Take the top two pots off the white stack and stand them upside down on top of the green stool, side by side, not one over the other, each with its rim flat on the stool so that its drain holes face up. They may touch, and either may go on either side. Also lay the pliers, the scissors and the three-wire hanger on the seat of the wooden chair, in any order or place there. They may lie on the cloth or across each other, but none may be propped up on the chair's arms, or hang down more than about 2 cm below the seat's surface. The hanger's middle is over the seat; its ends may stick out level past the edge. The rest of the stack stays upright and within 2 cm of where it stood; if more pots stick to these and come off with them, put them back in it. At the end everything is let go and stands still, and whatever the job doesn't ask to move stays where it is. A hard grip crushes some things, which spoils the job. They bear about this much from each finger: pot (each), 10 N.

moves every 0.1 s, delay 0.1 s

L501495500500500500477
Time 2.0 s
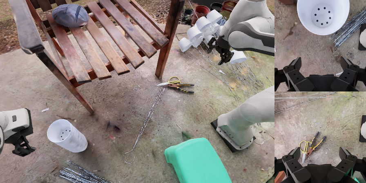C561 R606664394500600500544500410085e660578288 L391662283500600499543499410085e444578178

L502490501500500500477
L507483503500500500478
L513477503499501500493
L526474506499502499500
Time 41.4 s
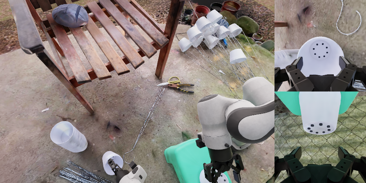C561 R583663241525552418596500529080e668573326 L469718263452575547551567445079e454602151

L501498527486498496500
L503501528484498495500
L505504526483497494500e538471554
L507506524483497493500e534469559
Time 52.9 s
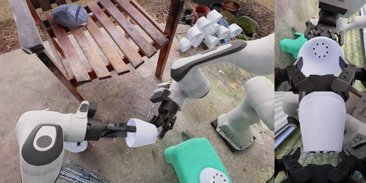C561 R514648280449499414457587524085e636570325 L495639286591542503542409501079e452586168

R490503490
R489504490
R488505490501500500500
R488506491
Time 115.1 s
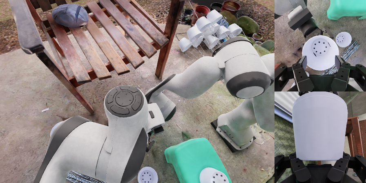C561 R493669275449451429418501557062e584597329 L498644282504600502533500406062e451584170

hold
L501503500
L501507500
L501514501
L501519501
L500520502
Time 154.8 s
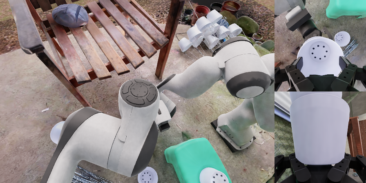C561 R493669275449451429418502558064e584597329 L501644283500600498534498406079e453582174

L500502498
L499503499
L499503500
L499503500
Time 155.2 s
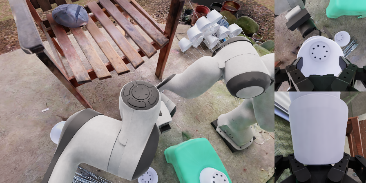C561 R493669275449451429418502558064e584597329 L500644282500600498535499406079e453583173

L500502501
hold
L501501501
L502500501
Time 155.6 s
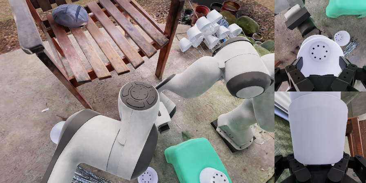C561 R493669275449451429418502558064e584597329 L500644282499600498535498406079e453583173

L501500502
L501500502
L501500502
L501500502
L501500502
L501500502
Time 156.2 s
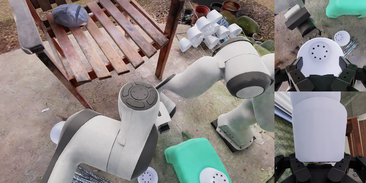C561 R493669275449451429418502558064e584597329 L500644282500600498535499406079e453583173

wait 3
L501499500
L501498500
L501494499
L501490498
L501486497
L501482496
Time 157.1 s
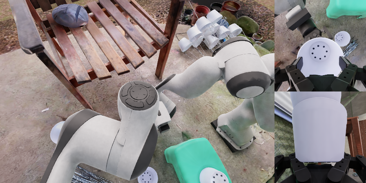C561 R493669275449451429418502558064e584597329 L500643283500600499535499406079e452583173

L500480494
L500478493
L499478493
L499477493
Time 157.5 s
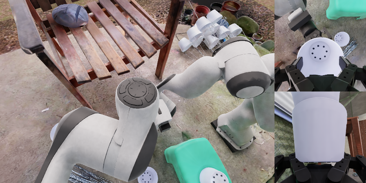C561 R493669275449451429418502558064e584597329 L500639283501600500534499406079e452582173

L499480493
L499483493
L500488494
L500492494
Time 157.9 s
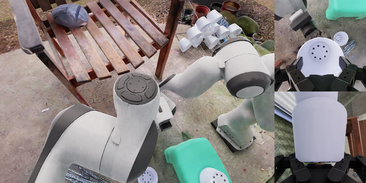C561 R493669275449451429418502558064e584597329 L500635282501600500534499406079e451582173

L499494494
L499494494
L499494494
L500495496
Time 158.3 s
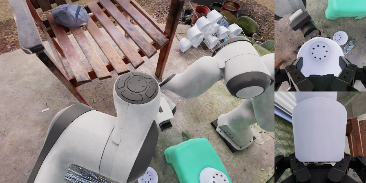C561 R493669275449451429418502558064e584597329 L500634281501600499533499406079e451582173

L500496498
L500498500
hold
hold
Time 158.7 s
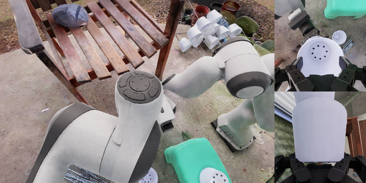C561 R493669275449451429418502558064e584597329 L500633281500600498534498406079e451582173

hold
hold
hold
hold
hold
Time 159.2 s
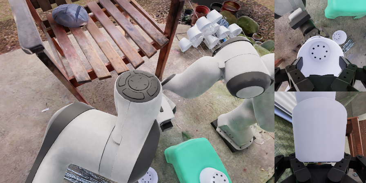C561 R493669275449451429418502558064e584597329 L500633281500600498535498406079e452582174

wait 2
L498499500
L496497500
L486496502
L476494503
L463493505
L454494506
L458497504
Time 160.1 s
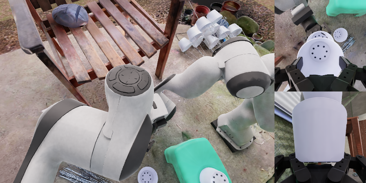C561 R493669275449451429418502558064e584597329 L493631283499600497536498407079e451582174

L456502502
L454505501502502500500
L451506500502502500500
L448508500503502499500
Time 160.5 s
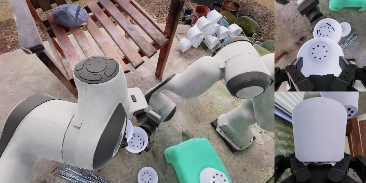C561 R493669275449451429418502558064e584597329 L480630285499600496536497407079e449581174

L447509501503502498500
L447511501503502498500
L447512502503502498500
L449514503504502498500
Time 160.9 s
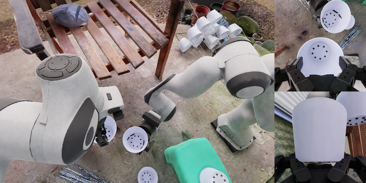C561 R493669275449451429418502558064e584597329 L467632286501600495536495407079e449582172

L449515505504502498500
L450516505505503497500
L450516505505503497500
L450516505505502497500
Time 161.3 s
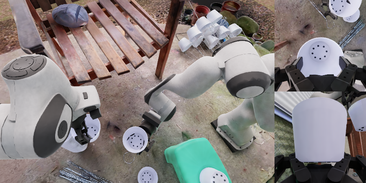C561 R493669275449451429418502558064e584597329 L450635289503600496536495407079e448582173

L465513502504502498500
L466514502504502498500
L464515504504503499500
L459516505504503499500
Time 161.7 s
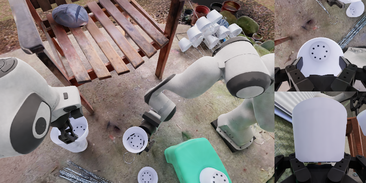C561 R493669275449451429418502558064e584597329 L439637290504600497536495407079e448581173

L455520506503503498500
L454523507503503498500
L460523508502503498500
L464529508502503498500
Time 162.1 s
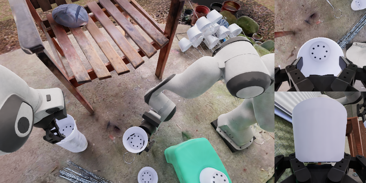C561 R493669275449451429418502558064e584597329 L426641291505600498536496407079e447580175

L467534508502503498500
L474542507502503499500
L480547505502502499500
L489537503
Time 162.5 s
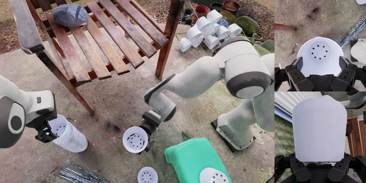C561 R493669275449451429418502558064e584597329 L417650293506600498536496407079e446579178

L494535501502503499500
L497531501502503499500
L498527501502503499500
L499527501502503499500
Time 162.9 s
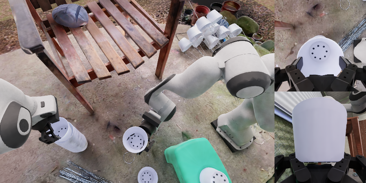C561 R493669275449451429418502558064e584597329 L416658292506600498536496407079e446578180

L500526501502503499500
L501524502502503499500
L502522502502502499500
L503520502503502499500
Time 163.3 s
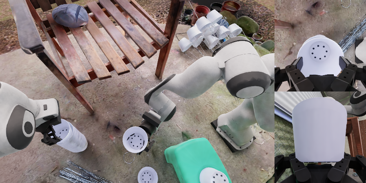C561 R493669275449451429418502558064e584597329 L415663292506600497536495407079e445577180

L503518503503502499500
L504518502503503499500
L504517502502503499500
L504516502502503499500
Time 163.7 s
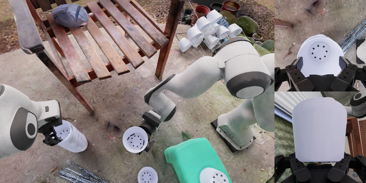C561 R493669275449451429418502558064e584597329 L415665292505600498536496407079e445577181

L505515503502502499500
L504512503503502499500
L504511503503502499500
L504510503503502498500e493499498
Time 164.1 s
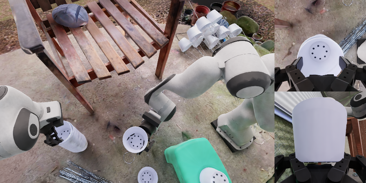C561 R493669275449451429418502558064e584597329 L415667292505600498536496407079e445577181

L504509502502502498500e493499498
L505509502502502498500
L504508501502502498500
L503505501
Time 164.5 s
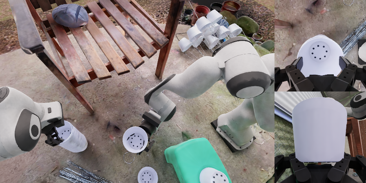C561 R493669275449451429418502558064e584597329 L415668293505600498535497406079e445577181

L502502501
hold
hold
hold
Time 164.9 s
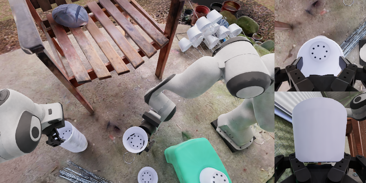C561 R493669275449451429418502558064e584597329 L416669293506600499534497406079e443577181

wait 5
L501499500500500500494
L501499500500500500494
L501499500500500500495
hold
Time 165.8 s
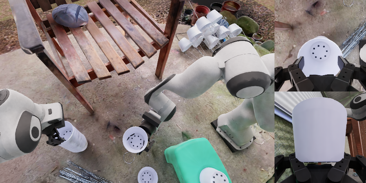C561 R493669275449451429418502558064e584597329 L416669293507600500534497406073e443577181

hold
hold
L500500500
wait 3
L500496500500500500489
L500493500500500500489
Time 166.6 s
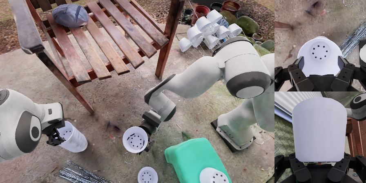C561 R493669275449451429418502558064e584597329 L416669293507600500534497406073e443577181

L506486499500500500489
L512481497
L526474493
L537469490501499500500
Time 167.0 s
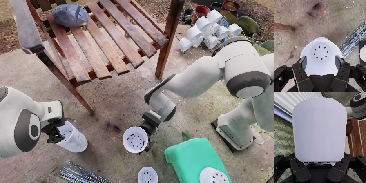C561 R493669275449451429418502558064e584597329 L418665294507600500532498405062e444577179

L544471488
L547474486502497501500
L546478485502497502500
L531486487501497502500
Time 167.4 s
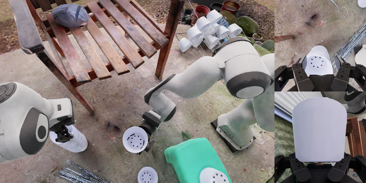C561 R493669275449451429418502558064e584597329 L433658293508600502531500405062e445580174

L530488487501496501500
L532488487500496501500
L538487487500496500500
L532488488500496501500
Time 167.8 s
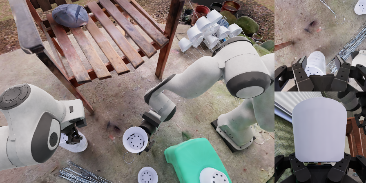C561 R493669275449451429418502558064e584597329 L443654291508600504531501405062e445583169

L533487488501497501500
L535486488501496501500
L539485487501496501500
L531488488500496501500
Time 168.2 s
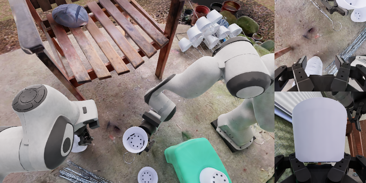C561 R493669275449451429418502558064e584597329 L455651290508600505531503405062e445585167

L532488488500496501500
L534489488500496501500
L539488488501496501500
L529491489500496502500
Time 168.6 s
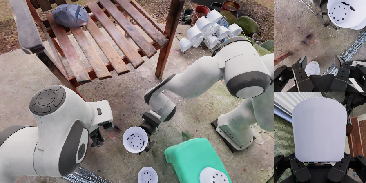C561 R493669275449451429418502558064e584597329 L467648288508599507531504405062e445586165

L530492489500496502500
L532493489500496501500
L536494489500496501500
L539496489500496501500
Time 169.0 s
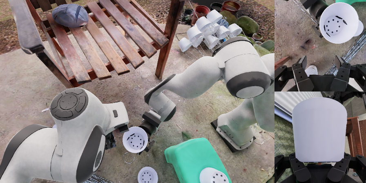C561 R493669275449451429418502558064e584597329 L478646286507599508531505405062e445586164

L537498489499496501500
L533500491499496501500
L523500494498497500500
L519501497498497500500
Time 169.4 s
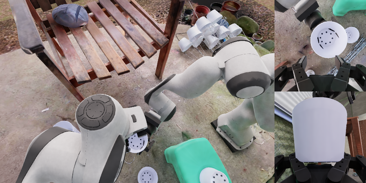C561 R493669275449451429418502558064e584597329 L489645283506599509531507405062e446587164

L516502498498496500500
L515502499498496500500
L514503499498496500500
L512502500498496500500
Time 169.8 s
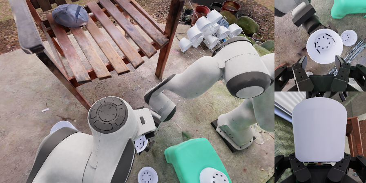C561 R493669275449451429418502558064e584597329 L493645283506599509531507405062e447587164

L509502501498496500500
L508502501498497500500
L509502501498497500500
L510502501499496500500
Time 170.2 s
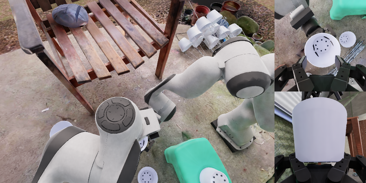C561 R493669275449451429418502558064e584597329 L496646282506599509531506405062e447586165

L508502501499496500500
L505501502499496500500
L502501502499496499500
L501501503499496499500
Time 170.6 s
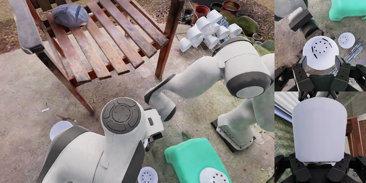C561 R493669275449451429418502558064e584597329 L498646282506599508531506405062e447586166

L501501503499496499500
L500501503499496500500
L500501503
L500501502
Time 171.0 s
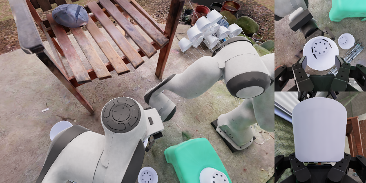C561 R493669275449451429418502558064e584597329 L498646282506600508533505406062e447585166

hold
hold
hold
L498499500
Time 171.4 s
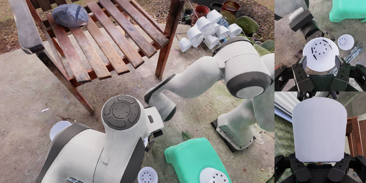C561 R493669275449451429418502558064e584597329 L498646282507600507535504406062e447585167

L498499500
L498500500
L497500500
L497500500
L497500500
L497500500
L498500500
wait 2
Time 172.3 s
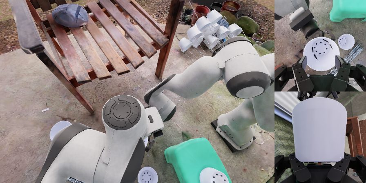C561 R493669275449451429418502558064e584597329 L498646283506600507534505406062e447585167

hold
L500503499
L500507499
L500514499500500499500
L500520499
L500522499
L501522498
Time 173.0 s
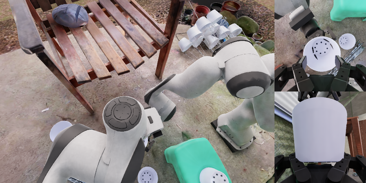C561 R493669275449451429418502558064e584597329 L497649283505600508534506406062e447585167

L502520498
L503517499
L504516499500500497500
L505516499500500496500
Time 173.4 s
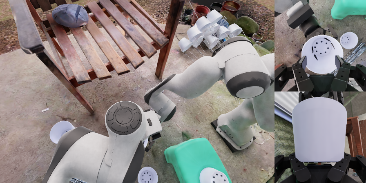C561 R493669275449451429418502558064e584597329 L497653283504600508534507406062e447585167

L506516499500500496500
L506514498499500496500
L507512498499500496500
L507510498499500496500
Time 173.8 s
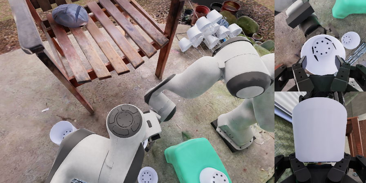C561 R493669275449451429418502558064e584597329 L496655283503600509534508406062e447585167

L508508499499500495500
L507507498498500495500
L507507498498500495500
L507507498498500495500
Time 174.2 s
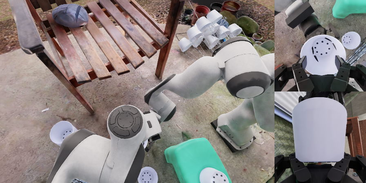C561 R493669275449451429418502558064e584597329 L496656283503600509534508406062e447585167

L507507498498500495500
L505506499499500496500
L503504500
L501502500
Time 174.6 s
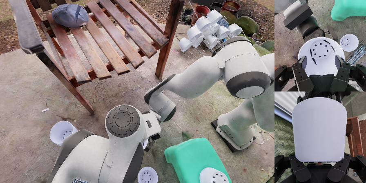C561 R493669275449451429418502558064e584597329 L498657283507599508536505407062e447585167

hold
hold
hold
hold
